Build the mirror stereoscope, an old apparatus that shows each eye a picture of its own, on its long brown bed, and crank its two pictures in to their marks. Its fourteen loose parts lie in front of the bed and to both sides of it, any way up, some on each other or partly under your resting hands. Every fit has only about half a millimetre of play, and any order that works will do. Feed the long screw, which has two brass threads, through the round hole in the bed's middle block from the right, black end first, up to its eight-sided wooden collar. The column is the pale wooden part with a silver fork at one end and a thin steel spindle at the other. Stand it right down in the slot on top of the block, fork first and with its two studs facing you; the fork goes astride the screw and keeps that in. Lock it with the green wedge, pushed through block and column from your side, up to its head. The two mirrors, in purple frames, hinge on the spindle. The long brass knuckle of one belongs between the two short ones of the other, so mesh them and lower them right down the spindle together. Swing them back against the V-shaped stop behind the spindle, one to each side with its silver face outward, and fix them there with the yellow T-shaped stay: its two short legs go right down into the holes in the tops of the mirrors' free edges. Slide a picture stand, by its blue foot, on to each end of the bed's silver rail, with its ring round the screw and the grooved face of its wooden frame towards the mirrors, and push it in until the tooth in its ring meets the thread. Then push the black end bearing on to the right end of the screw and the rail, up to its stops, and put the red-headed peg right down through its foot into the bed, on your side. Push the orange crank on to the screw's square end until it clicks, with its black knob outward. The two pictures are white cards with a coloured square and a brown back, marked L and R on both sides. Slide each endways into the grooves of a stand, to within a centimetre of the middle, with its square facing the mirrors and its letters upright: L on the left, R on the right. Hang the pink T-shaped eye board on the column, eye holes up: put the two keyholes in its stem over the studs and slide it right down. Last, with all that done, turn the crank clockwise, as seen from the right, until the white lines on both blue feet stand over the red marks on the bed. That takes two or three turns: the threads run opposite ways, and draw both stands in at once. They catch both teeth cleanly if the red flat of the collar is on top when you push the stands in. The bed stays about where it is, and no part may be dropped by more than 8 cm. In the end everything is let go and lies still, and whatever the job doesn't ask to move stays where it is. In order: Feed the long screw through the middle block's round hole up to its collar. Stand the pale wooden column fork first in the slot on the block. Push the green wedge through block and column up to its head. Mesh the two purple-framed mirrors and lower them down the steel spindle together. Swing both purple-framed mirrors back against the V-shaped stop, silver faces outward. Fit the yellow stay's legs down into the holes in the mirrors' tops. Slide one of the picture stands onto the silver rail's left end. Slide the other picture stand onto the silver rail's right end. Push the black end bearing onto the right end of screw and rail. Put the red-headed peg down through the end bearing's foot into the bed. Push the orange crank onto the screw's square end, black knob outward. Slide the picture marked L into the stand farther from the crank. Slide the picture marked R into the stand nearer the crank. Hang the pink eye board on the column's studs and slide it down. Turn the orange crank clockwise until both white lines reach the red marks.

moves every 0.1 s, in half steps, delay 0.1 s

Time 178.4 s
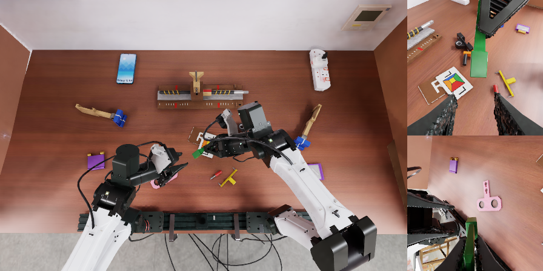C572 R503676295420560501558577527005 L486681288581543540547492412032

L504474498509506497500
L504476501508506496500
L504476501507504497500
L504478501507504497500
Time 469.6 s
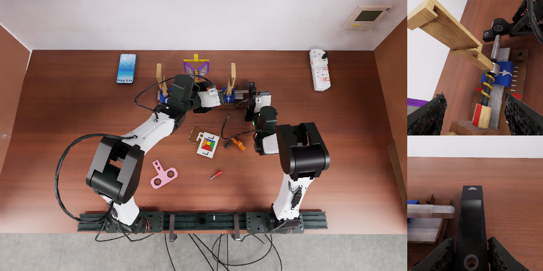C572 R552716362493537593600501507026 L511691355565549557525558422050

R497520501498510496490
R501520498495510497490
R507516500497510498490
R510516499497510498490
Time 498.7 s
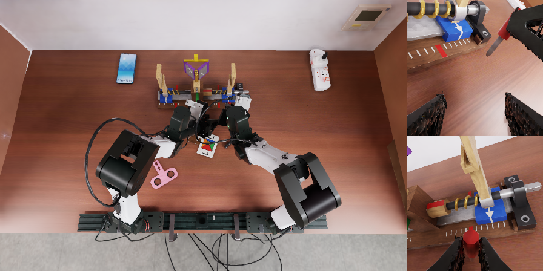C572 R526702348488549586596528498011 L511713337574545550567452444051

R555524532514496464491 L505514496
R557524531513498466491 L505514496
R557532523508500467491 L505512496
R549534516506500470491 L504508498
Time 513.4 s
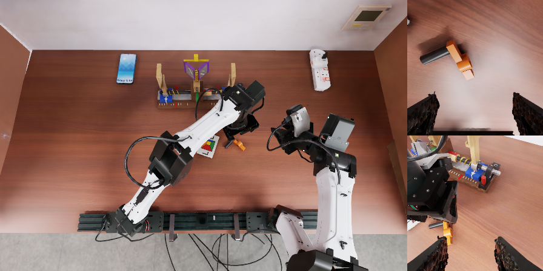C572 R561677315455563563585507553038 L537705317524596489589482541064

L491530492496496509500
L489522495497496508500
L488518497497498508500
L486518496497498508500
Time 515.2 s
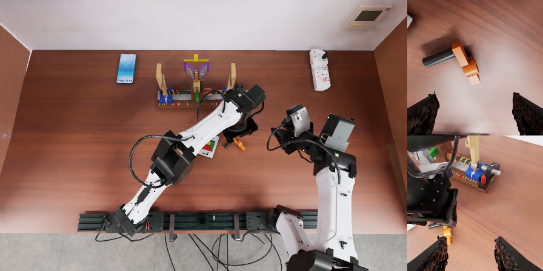C572 R561677316455563563585508553044 L536709316520597487589487543064

R474520538475496491512 L453436538513512484500
R464518546475496483500 L442412548518516476500
R459514554477496477500 L440394547524522471500
R459510554478496476500 L447398537523524470500
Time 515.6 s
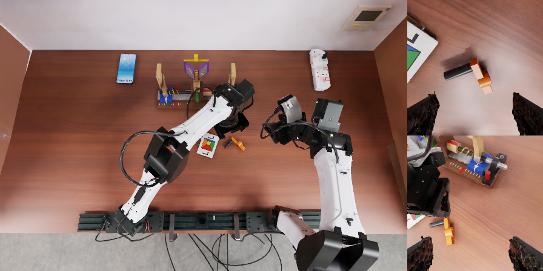C572 R556679322456573552583510555062 L527708321521597488590485541064

R457506553483496472500 L447418525521528473500
R452500554487496469500 L446436517519530475500
R453498548492496473500 L450444510517530478500
R448504545493496471500 L447434510521528476500
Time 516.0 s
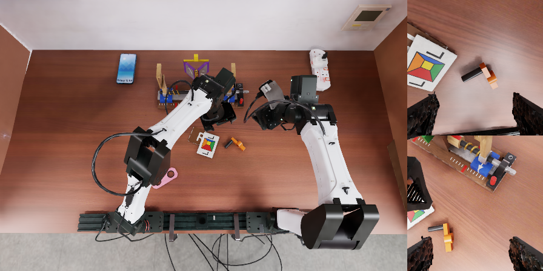C572 R547679331464583542580505559062 L517701325529595492591475532064

R443514542491496470500 L445424511527530475500
R433520542492494468500 L439416512531530472500
R432524537493496467500 L437416508534530475500
R430524533496496466500 L437424504536530476500
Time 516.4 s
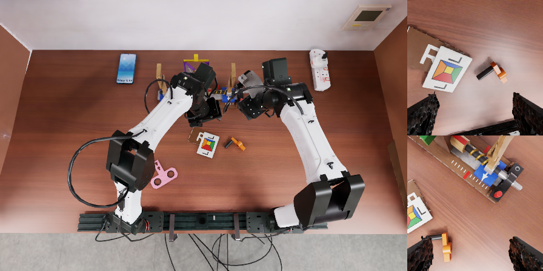C572 R536680338474590535577497564062 L506695327536593496592465520064

R430524530498498467500 L439430498534530477500
R429526527501498467500 L435434497538530480500
R428528522502498468500 L429436498539528481500
R433528518504496469500 L432438498538526482500
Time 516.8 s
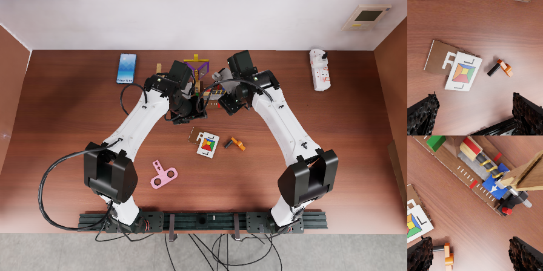C572 R523684342486594532572487568062 L494689327543590504590457507064

R454532518504498476500 L431442499540526483500
R474538517504502483500 L428446500541526486500
R487542516503502488500 L429450498539524488500
R491528513504502491500 L428450500541522489500
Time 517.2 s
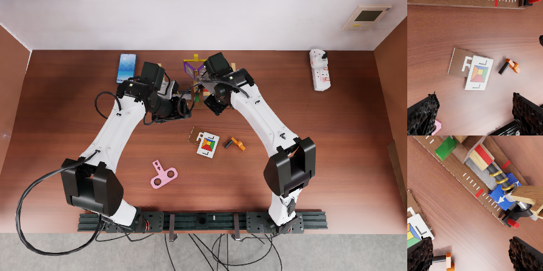C572 R515689345495595532568480570062 L480685327548587513588452495064

R491520503502500494500 L427454497543522490500
R491512499 L428456495542522492500
R491510499 L429458491545520494500
R491510499 L428458488547520498500
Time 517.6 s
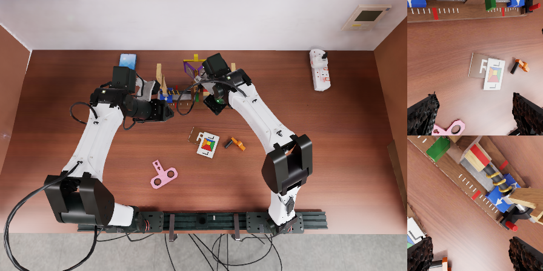C572 R515691346497594533568478570062 L466683327551583523586452485064

R491510499 L432458483546520500500
R492510497 L431458480549520502500
R497510498 L431462478550520505500
R499510497 L441464477547520505500
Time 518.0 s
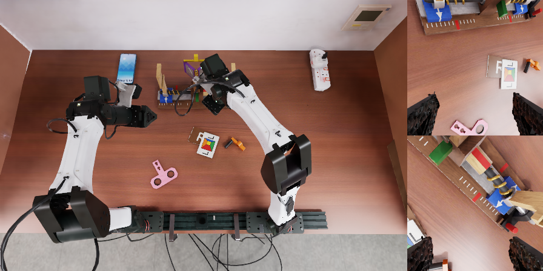C572 R514691346497594534568477570062 L452681325550579534586456475064

R501506498 L443466474549520509500
R502504497 L444468472552518513500
R501504496 L453468473547516512500
R501504496 L463468476543516514500
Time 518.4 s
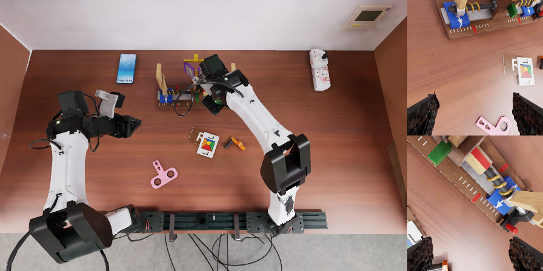C572 R514691346498594534568476569062 L440681320548575546587465466064

R501504496 L470470477539516514500
R502504497 L474472478537514513500
R502504497 L478472483535514512500
L487474487529514510500
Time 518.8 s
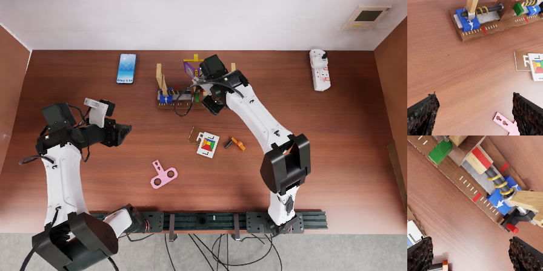C572 R514691346498594534568476570062 L433680316544571554588475460064

L492474490528512509500
L494474491526510508500
L492474490526508508500
L492474490525508509500
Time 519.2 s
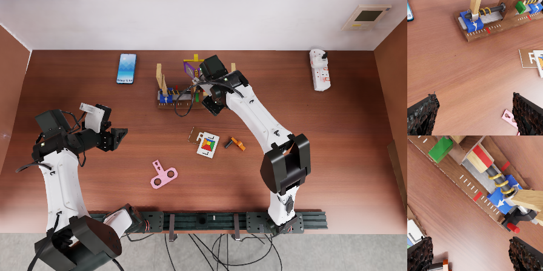C572 R514692346498594533568476570062 L430680314543569558588481457064

L494476491525508509500
L496474492523508508500
L501476496520508506500
L504476498518508505500
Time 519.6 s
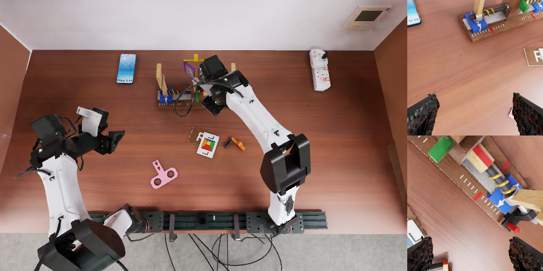C572 R514692346498594533568477570062 L428680313541568561589486456064

L507476497517508504500
L506476499516506501500
L506476499516506501500
L507476500516506501500
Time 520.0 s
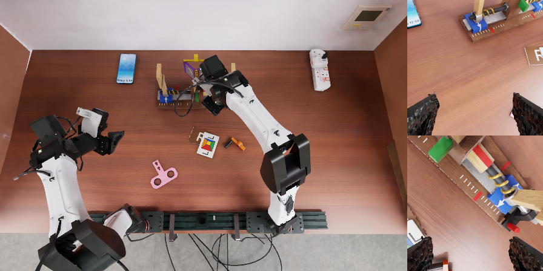C572 R514692346498594533568477570062 L428680313541567562588487455064

L507480500513506502500
L504488501507504500500
L502496501
hold
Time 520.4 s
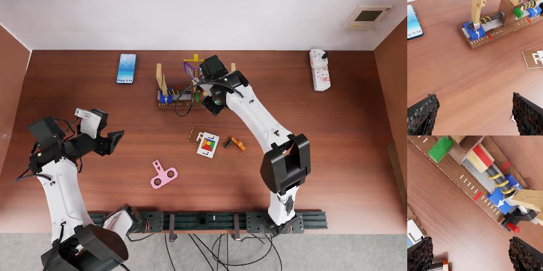C572 R514692346498594533568477570062 L429677313542564565587491452064

hold
hold
R524482499502502508500 L510502514495508504500
R547464498503504517500 L521502526491516506500
R557450497504504519500 L524502533490520508500
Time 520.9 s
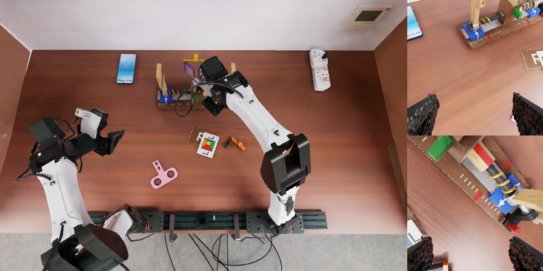C572 R515693345498595532568478570062 L429677313544564564586490451064

R567432494509504526500 L533496537492526512500
R567436487509504530500 L541494539496530514500
R563452477506502528500 L544494539497532515500
R563466470504504529500 L548496537497532515500
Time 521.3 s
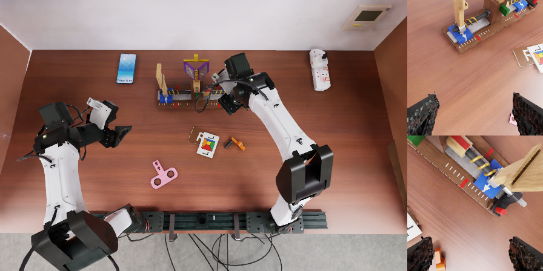C572 R528687344490593535574484565062 L436677319550567554579490439064

R562476465503504528500 L554496534497534515500
R551480464501504527500 L548496529498530513500
R549470463507504529500 L547498527499530512500
R549464458513502531500 L550498526501530513500
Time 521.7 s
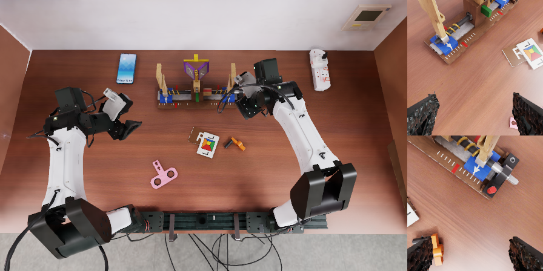C572 R540686339481591536580493560062 L444677323556570544567493426064

R552460455516502530500 L554498527501530513500
R548458450519502532500 L560502526500532514500
R544462445522500532500 L564506526497534515500
R537466445519498529500 L561508524498532513500
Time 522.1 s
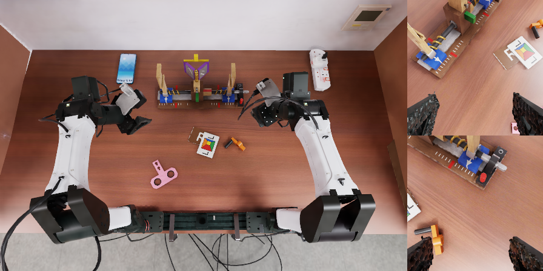C572 R551682332471585544584500554062 L454677326560572534554495416064

R532468442524498528500 L567510523500534514500
R529470438529498529500 L573510520501536517500
R521476444524498526500 L565510517500532514500
R510476456524496521500 L566514513500532514500
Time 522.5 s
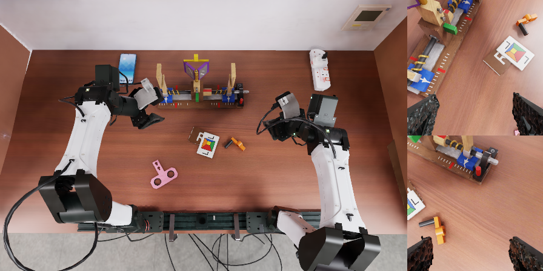C572 R559680322464576554586506550062 L465679329562575522537497407064

R504480462524494518500 L572516512502534516500
R502486465519496515500 L568514510503532514500
R496484481514494512500 L570518506503534514500
R493484493510494507500 L573522503502534516500
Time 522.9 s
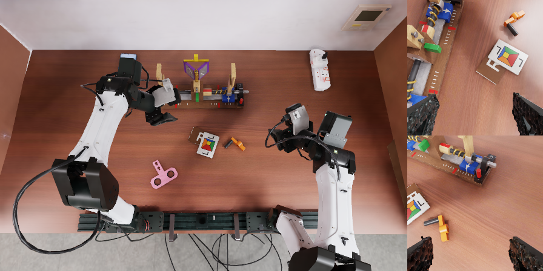C572 R562679316459567562587507549062 L476681330562578511520498402064

R494488498507494504500 L567520504503532514500
R494490498505496503500 L570524503502534516500
R497490498505496503500 L573526506503536517500
R497490498505496503500 L565524507504532515500
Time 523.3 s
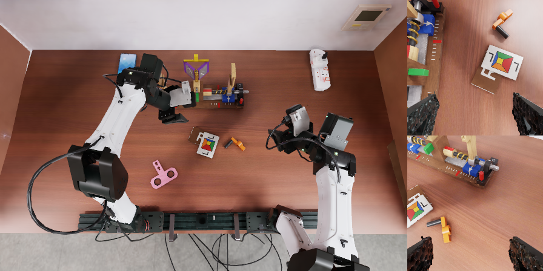C572 R561678315457565562586508551062 L487683330559581501502499400064

R498490499 L567530504504534515500
R498494499 L570530503506536516500
L562528505507532514500
L565534496507534514500
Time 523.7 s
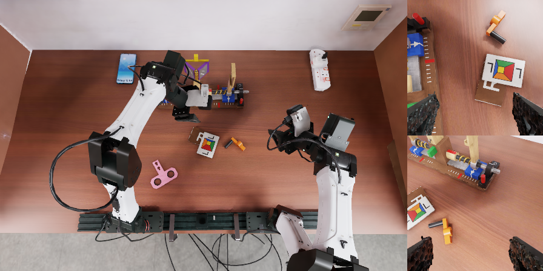C572 R561677315455564563585508552062 L499687331554584492484501401064

L568538492507536514500
L560534492506532513500
L565540486504534515500
L566542484507536514500
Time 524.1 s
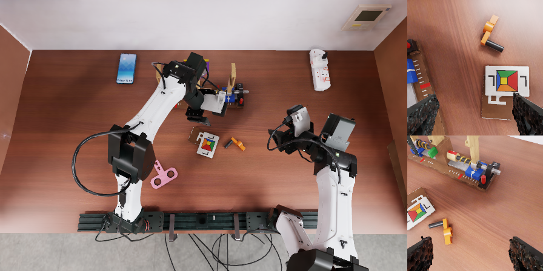C572 R561677315455563563585508553062 L509691329548586485467502406064

L560540485508532513500
L563546475506534513500
L562548472504536515500
L558544474506534513500
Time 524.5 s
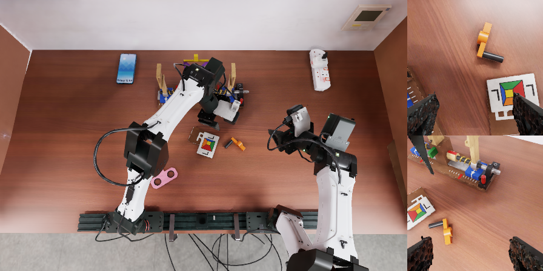C572 R561677315455563563585508553062 L519696326542588479451502413064

L555546472507532512500
L547542473507530512500
L541538475507526512500
L534538477505522511500
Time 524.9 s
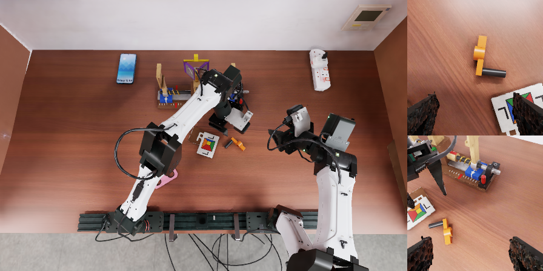C572 R561677315455563563585508553062 L528702322535590475438502422064

L523530484503516509500
L516530487503512509500
L512530489503508507500
L513532487503506507500
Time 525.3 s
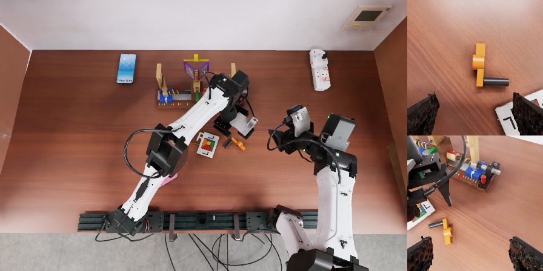C572 R561677315455563563585508553062 L531705320532591474432502426064

L513536484500506507500
L509536482499506509500
L509538482499506509500
L509542482499506509500
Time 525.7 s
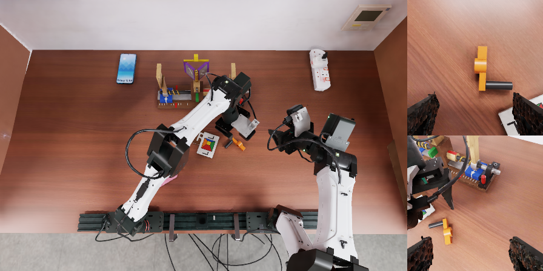C572 R561677315455563563585508553062 L532706319532591474431504427064

L507538483498504511500
L504532486498504511500
L503530488498502511500
L502530489499502509500
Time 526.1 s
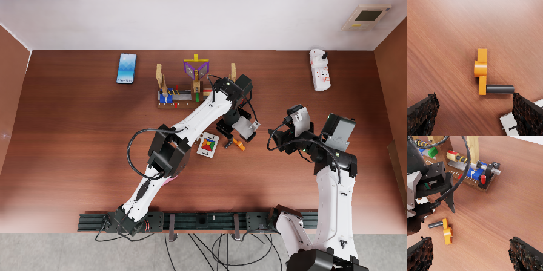C572 R561677315455563563585508553062 L533708319531591474431504428064

L502526489499502509500
L502526487499502509500
L502522489497502508500
L500516493498500506500
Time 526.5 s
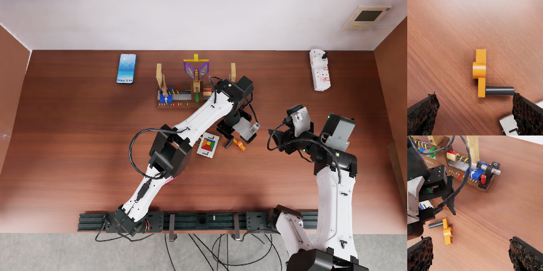C572 R561677315455563563585508553062 L534710318529592474430502429064

L498508499
L499498502
L500494500
L500494500
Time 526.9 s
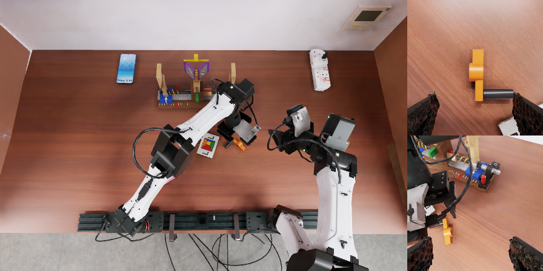C572 R561677315455563563585508553062 L533712317527592473429500429064

L500494500
L500494500
L500494500
L500494500
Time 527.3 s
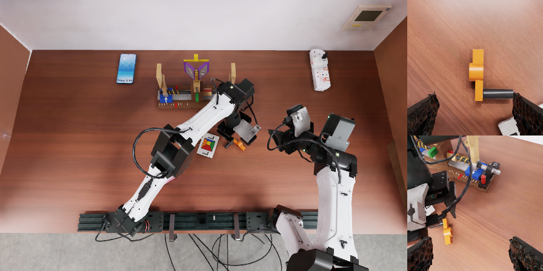C572 R561677315455563563585508552062 L533712317527592473430500429064

L500494500
L500494500
L500494500
L500496500
L500496500
L500494500
L500494500
L502494501
L502494501
L508506498502500497500
L515516496504500493500
L515532488501500496500
L514534483
L514530486498500499500
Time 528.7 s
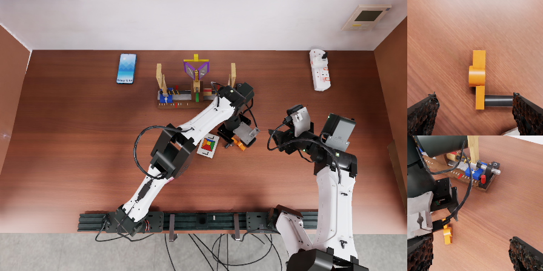C572 R561677315455563563585508552062 L534717317528592474430501429064

L512524489
L511522491497500498500
L511524491
L511526491
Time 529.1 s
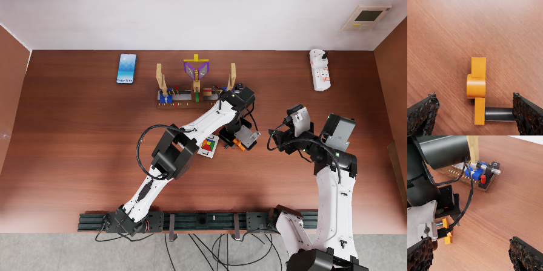C572 R561677315455563563585508552062 L535720315528592474430501429064

L511528488
L508526488
L508526488
L509528489
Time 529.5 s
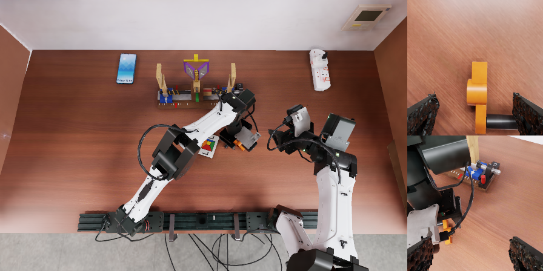C572 R561677315455563563585508552062 L536722315529592474430502429064

L508528488
L504526491496502502500
L503524492
L503522495
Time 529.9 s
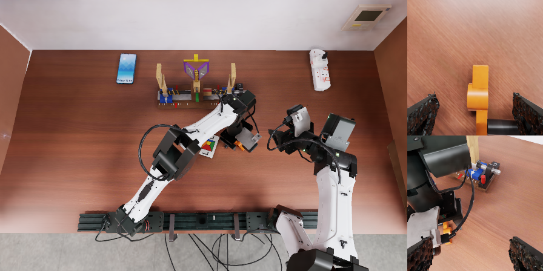C572 R561677315455563563585508552062 L537723314529592475430502429064

L502524494
L503522495
L501522496
L502520497
L501514498
L504504501
L503498502
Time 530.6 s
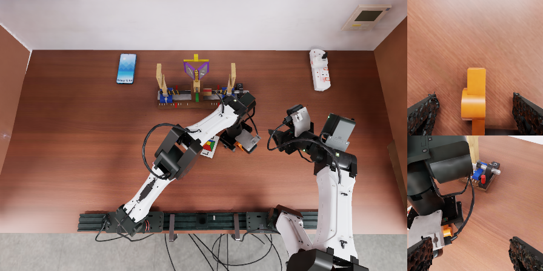C572 R561677315455563563585508552062 L537726313527592473429500429064

L503496502
L503496502
L503498502
L502498504
L501498503
L502498501501500498460
L502498501500500500460
L498498499500500500460
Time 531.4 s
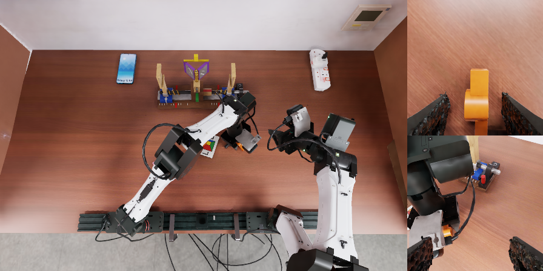C572 R561677315455563563585508552062 L537726314528592473429501429035

L498498499500500500474
L497500498499500502483
L497500498499500502483
L497500498499500502483
L502450504503500495490
L509400508507500490490
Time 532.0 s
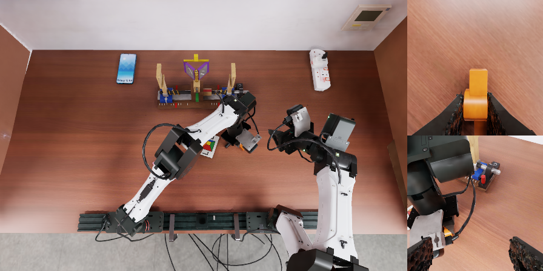C572 R561677315455563563585508552062 L537726314528592473429501429018

L507402507506500492490
L509414508507500493490
L501436503504500498490
L501450503
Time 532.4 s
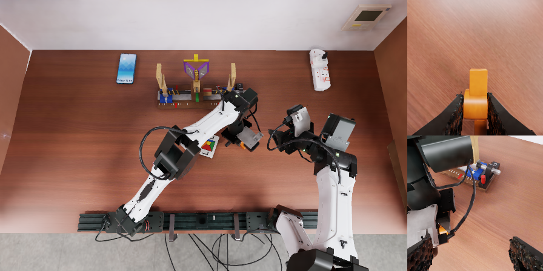C572 R561677315455563563585508552062 L537719313527592471429498429018

L503460507506500494490
L503468507506500494490
L504468505505500496490
L502468504505500496490
L503468507506500494490
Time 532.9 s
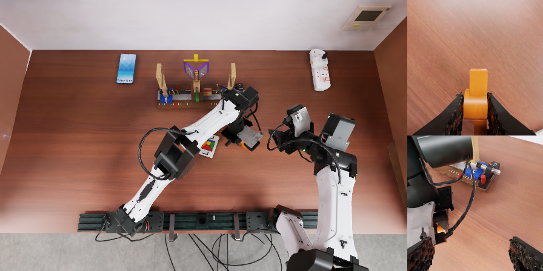C572 R561677315455563563585508552062 L537717313527592471429498429018

L502472504505500496490
L502472504505500496490
L502478504
L501486503
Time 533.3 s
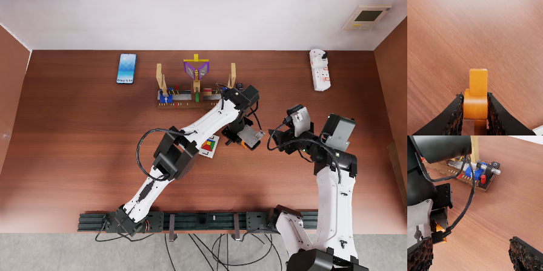C572 R561677315455563563585508552062 L537714313528592472429500429018

L499496502
hold
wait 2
L486502517507490500490
L472500534513480499490
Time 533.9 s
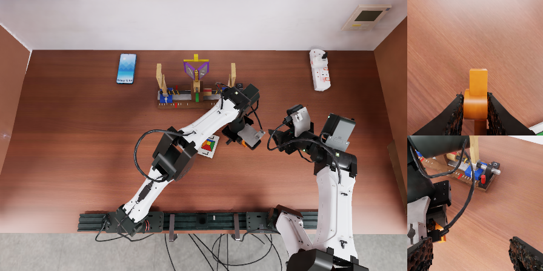C572 R561677315455563563585508552062 L538713314529592474429502429018

L463486540518470498490
L457478543519462496490
L454472544522458493490
L453472538520456492490
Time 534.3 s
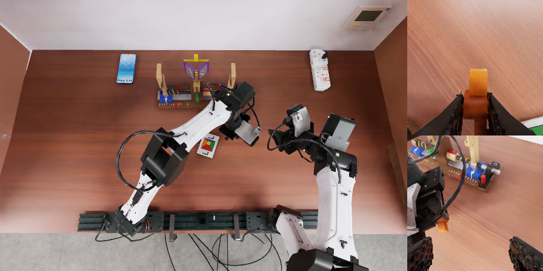C572 R561677315455563563585508552062 L536708319537592489438516423018

R486496507492502509500 L453472531517456489490
R474494514482504519500 L454472525515456488490
R463490519477510528500 L452472521514456486490
R457488517473514533500 L452472518516456484490
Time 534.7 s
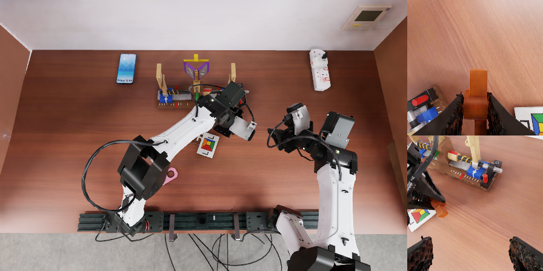C572 R560677316453564561585514551062 L532699324548587511455535418018

R455486513470516538500 L443478517514456483490
R455486513467518538500 L437484515511454483490
R453486512467518538500 L431490514508454481490
R450486510467518538500 L430494511509454479490
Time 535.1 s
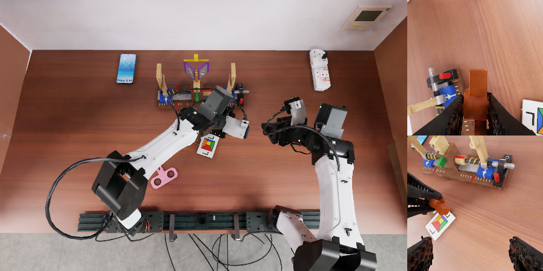C572 R554675318448565555585534540062 L526691326555577531476551417018

R452484507466520537500 L426496506507454478490
R453486505466520537500 L424498502506456477490
R455486503467520535500 L422498501507456476490
R455486503467518535500 L422500498506456473490
